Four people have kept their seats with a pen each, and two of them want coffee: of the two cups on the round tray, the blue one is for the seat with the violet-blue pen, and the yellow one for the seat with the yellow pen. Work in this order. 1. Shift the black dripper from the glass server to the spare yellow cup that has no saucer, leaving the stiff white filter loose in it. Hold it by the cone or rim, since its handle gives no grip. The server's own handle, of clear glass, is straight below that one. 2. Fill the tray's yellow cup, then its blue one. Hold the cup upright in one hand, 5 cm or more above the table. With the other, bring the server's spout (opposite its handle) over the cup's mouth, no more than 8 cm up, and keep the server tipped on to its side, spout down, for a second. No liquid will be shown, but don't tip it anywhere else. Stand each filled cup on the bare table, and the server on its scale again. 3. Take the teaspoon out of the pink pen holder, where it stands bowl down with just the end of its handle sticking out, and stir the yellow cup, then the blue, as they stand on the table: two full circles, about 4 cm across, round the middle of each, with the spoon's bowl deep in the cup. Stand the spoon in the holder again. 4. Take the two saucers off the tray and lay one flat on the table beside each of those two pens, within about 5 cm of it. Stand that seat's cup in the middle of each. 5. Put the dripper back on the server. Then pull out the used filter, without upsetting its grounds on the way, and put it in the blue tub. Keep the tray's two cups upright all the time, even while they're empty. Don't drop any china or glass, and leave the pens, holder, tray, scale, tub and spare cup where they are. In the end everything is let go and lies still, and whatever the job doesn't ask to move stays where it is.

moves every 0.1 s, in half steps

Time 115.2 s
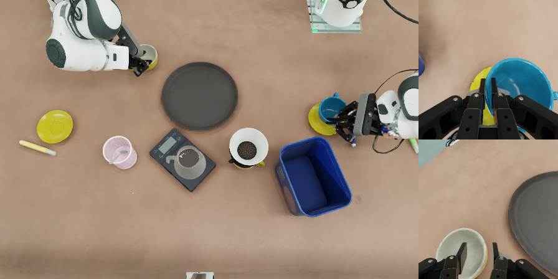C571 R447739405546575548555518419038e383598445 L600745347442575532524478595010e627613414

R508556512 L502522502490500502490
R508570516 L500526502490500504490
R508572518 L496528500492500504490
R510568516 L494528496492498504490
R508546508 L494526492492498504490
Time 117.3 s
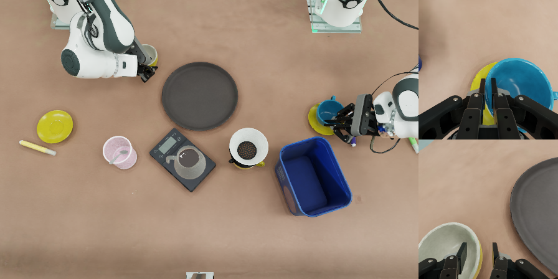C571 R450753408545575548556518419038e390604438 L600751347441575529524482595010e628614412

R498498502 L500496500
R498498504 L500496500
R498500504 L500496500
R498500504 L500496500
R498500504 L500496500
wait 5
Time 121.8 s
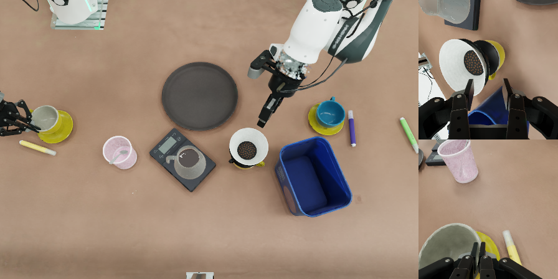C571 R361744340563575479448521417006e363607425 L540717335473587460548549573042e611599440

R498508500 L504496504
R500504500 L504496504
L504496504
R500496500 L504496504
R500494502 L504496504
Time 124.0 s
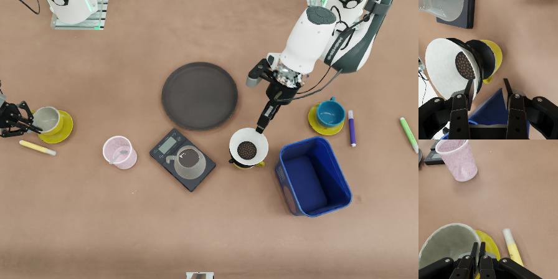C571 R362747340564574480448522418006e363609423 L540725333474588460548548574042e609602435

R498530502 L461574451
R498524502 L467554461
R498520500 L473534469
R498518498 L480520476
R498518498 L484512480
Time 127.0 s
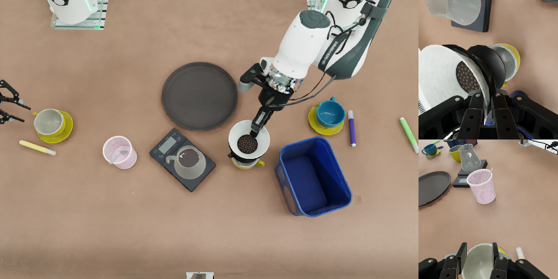C571 R362724344573566481456524413038e359600437 L534720327472587459549549572007e607604432

R540394611487484472500 L391434476502554500493
R534420593488486478500 L359470463502566502493
R521458564492490490500 L339496451504572504493
R513486542496494498500 L323514440506574508493
R507502528 L335528435506566510493
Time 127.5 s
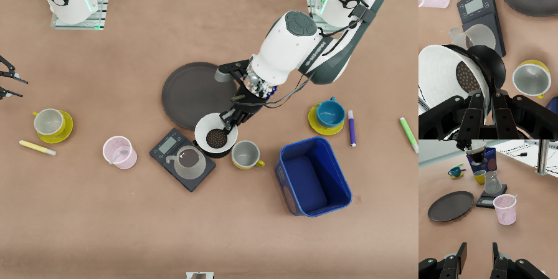C571 R368707357584552482466523409038e356595452 L511711325462589473578546543007e608609424

R502510522 L347536437508558512493
R502510520 L391548448506540512493
R500510518 L427554459506524512493
R500506514 L457540471504514510493
R500504510 L474520483502508508493
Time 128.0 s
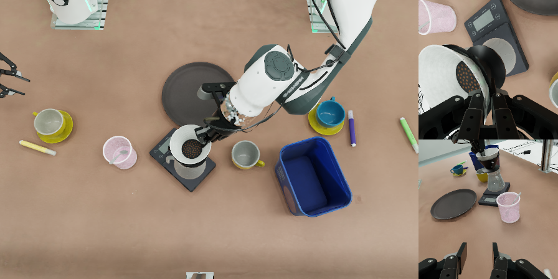C571 R368708360583553484468523408038e356595452 L496720319456588484584547529007e603623409

R500500504 L478500488500506506493
L480490490500504506493
L482490490500504506493
L484492492500504506493
L488498492502504504493
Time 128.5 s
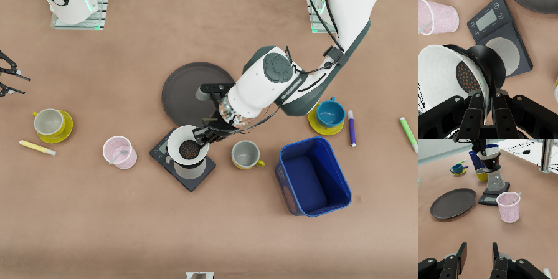C571 R368708360583553483467522408038e356595454 L495719318455588484583548527007e603624408

L492502494
L496506496
L498504498
hold
hold
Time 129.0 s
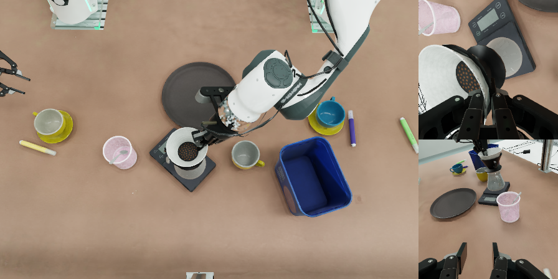C571 R368708360583554483467522408038e356595454 L494720317453587485583549527007e603626407

L500496504
L500496504
L500496504
L502498504
L502498504
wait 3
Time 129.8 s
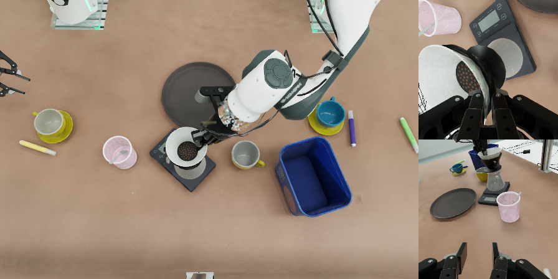C571 R368708360583554483467522408038e356595454 L493720317453587486583549527007e603626407

L500504500
L500508498
L500512498
L500516498
L498520498
L498524496
L498524496
L498520496
L498516494
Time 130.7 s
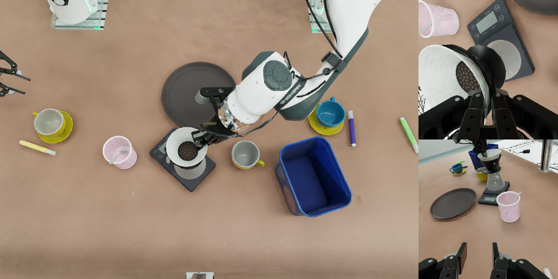C571 R368708360583554483467523408038e356595454 L494722318453587487583549527007e603627406

L498512494
L498510494
L498510494
L498510494
L496508494
L496504494
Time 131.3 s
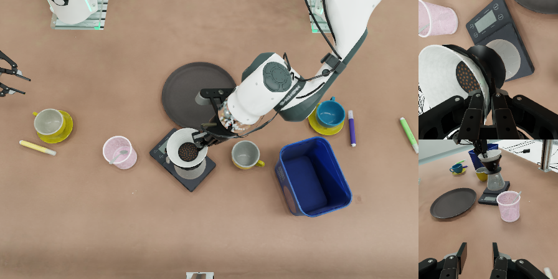C571 R368708360583554483467523408038e356595454 L494723317453587486583549527007e603627406

L496502496
L498498496
L500498496
L500498496
hold
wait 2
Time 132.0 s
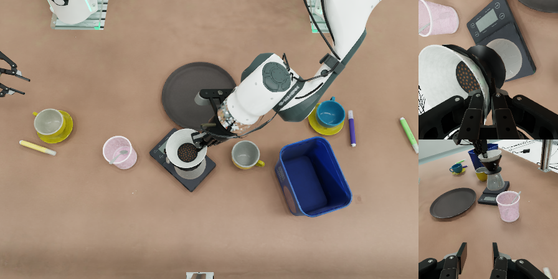C571 R368708360583554483467523408038e356595454 L493723317453587486583549527007e602628406

hold
hold
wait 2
L502500500500500500521
L502500500500500500521
L510484506500500500521
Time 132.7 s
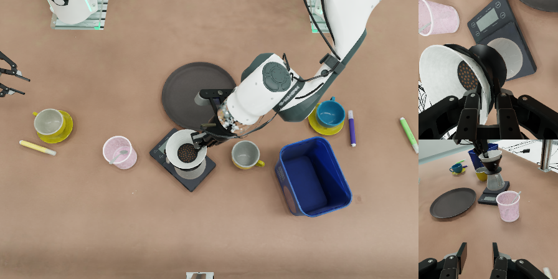C571 R368708360583554483467523408038e356595454 L493722316453587485583549527022e602627406

L518468512500500500511
L526456517
L532446523
L535458527
L533476531
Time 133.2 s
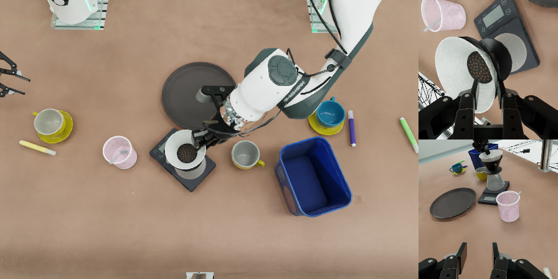C571 R368708360583554483467523408038e356595454 L494716315452586483582551526027e604625407

L527490531504502496500
L521498532506502496500
L519500530506502498500
L517500526
L514500518
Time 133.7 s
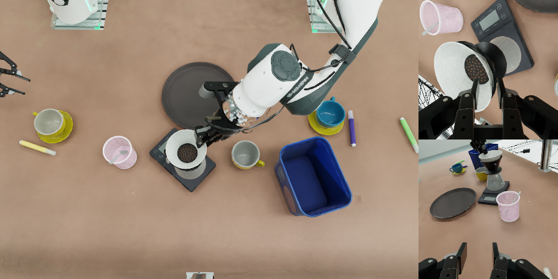C571 R368708360583554483467523408038e356595454 L496715318453587485583550526027e606623409

L510500512
L502500506
hold
L494500500
L496500498
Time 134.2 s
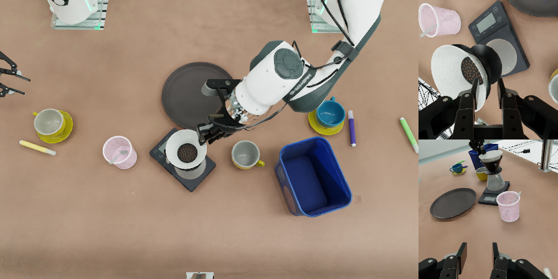C571 R368708360583554484467523408038e356595454 L498715319453587486583549527027e607621410

L496500496
L496500496
L496500496
L496500496
L496500496
L496500496
L496500496500500500472
L496500496500500500472
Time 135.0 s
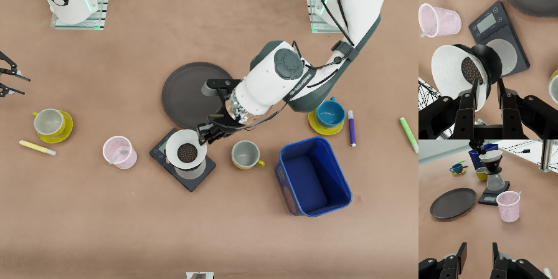C571 R368708360583554484467523408038e356595454 L498715319453587486583549527019e607621410

L496500496500500500473
L496502498500500500488
L498504498
L498504498
L498504498
L498504498
L498504498
L498504498
L498504498
L500484498
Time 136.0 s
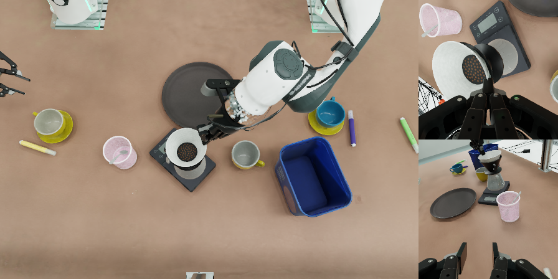C571 R368708360583554484467523408038e356595454 L497714319453587486583549527002e606621410

L500466498
L500438498
L502414500
L508388504500496500498
L514368508
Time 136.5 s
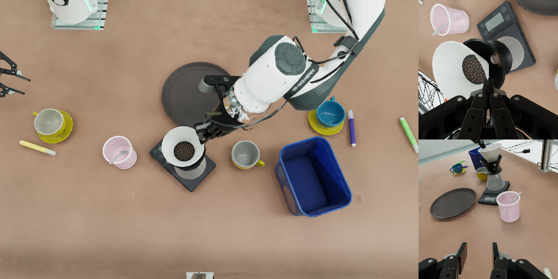C571 R368708360583554484467523408038e356595454 L496704317452587486583550526002e607619411

L552378505502474498498
L588396498504454496498
L624436493504438496498
L646472495504428494498
L636494499504436494498
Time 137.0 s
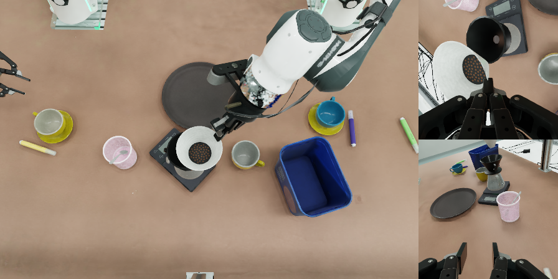C571 R368708360583554484467523408038e356595454 L508690313458588476572548550002e610611420

L614500504500448494498
L576498508498466496498
L546496511496480496498
L528494511494488496498
L522492510494492496498
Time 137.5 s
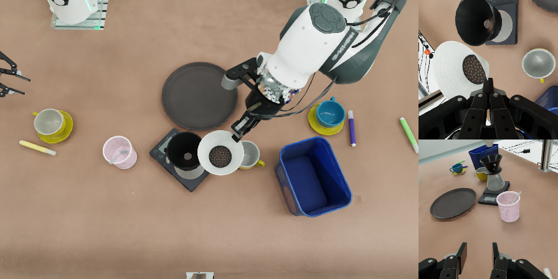C571 R368708360583554484467523408038e356595454 L518691313463589472564546562002e612607425

L522492508494492496498
L522490506492492496498
L522492506494494496498
L516494508496498496498
L510496506
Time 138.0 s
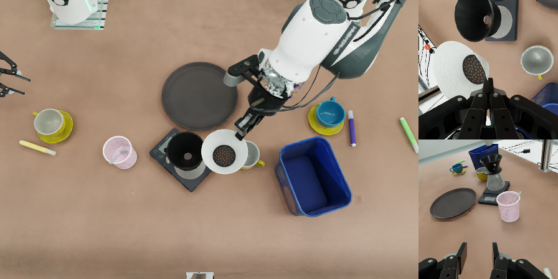C571 R368708360583554484467523408038e356595454 L520690314465588469563547563002e612605427

L504500502
hold
L498504496
L498504494
L496502494
L496502494
L496502494
L496502494
L496502494
L496502494
L526504489502482502498
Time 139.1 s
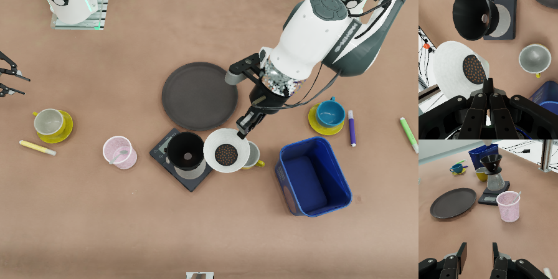C571 R368708360583554484467523408038e356595454 L521690315466589468562546563002e612604428

L556504485502466500498
L600506478504442498498
L632506481504428498498
L652502489504418496498
L660496497504414496498
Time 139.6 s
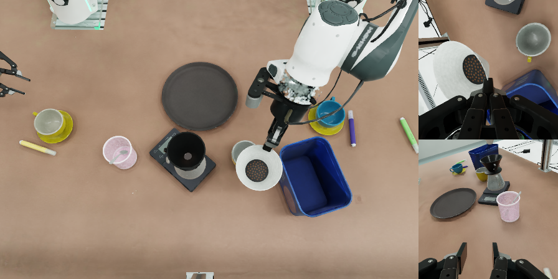C571 R368708360583554484467523408038e356595454 L537693307479590461538544581002e613604429

L662492503504412496498
L662492505506412496498
L656498507508414496498
L648502505508418496498
L606532508512440498498
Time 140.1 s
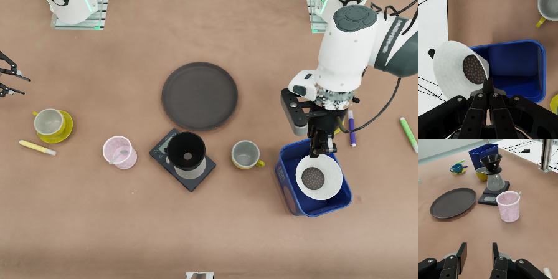C571 R368708360583554484467523408038e356595454 L569695303505591459485541590002e616601432

L566558509514462500498
L530584509520480502498
L510606506526490505498
L500614504530494507498
L496612498530496509498
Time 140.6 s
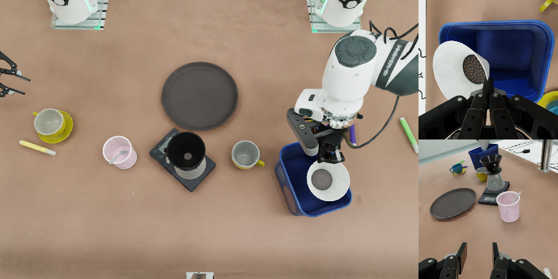C571 R368708360583554483467523408038e356595454 L577711304510595470473531591002e615605425

L494604496528498509498
L490596496524500510498
L488590500520502510498
L486586502518502510498
L484570502514502510498
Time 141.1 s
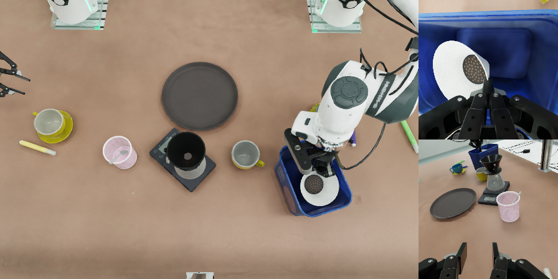C571 R368708360583554483467523408038e356595454 L578729303508598481472521594002e614613415

L484554500510502508498
L484540500508502508498
L484530502506502508498
L486516502504502508498
L486506502504502508498
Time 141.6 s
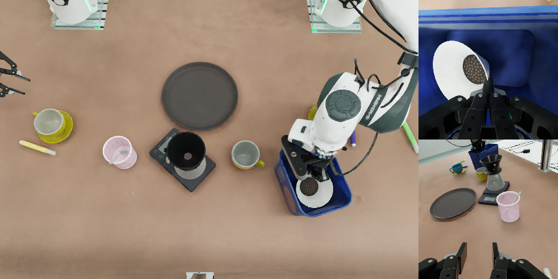C571 R368708360583554483467523408038e356595454 L577739303507598483472518594002e613618411

L488500504504502506498
L490496504504502506498
L490496504504502506498
L490496504504502506498
L490496504504500506498
